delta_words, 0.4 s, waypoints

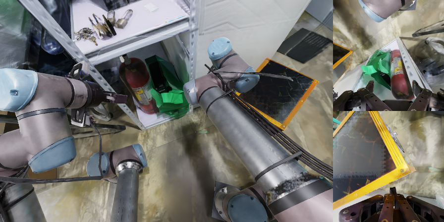R 249 650 408, 40 91 6, -88 40 -27, 0. L -254 443 281, 15 87 47, -96 1 29, 88. Camera 1048, -12 90 42, 99 14 0

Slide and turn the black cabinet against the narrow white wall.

R right 8 down 3 near 9 tipaway 0
